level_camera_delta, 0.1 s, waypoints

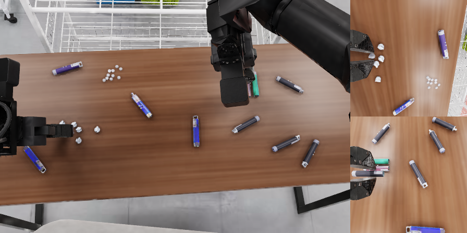R 188 808 380, 31 95 1, -95 31 -3, 14. L -200 836 263, 37 88 28, 93 -37 -7, 13. Camera 901, 5 94 34, 100 -5 0

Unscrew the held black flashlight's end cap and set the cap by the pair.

R503500501500500499486 L501500500500500500501
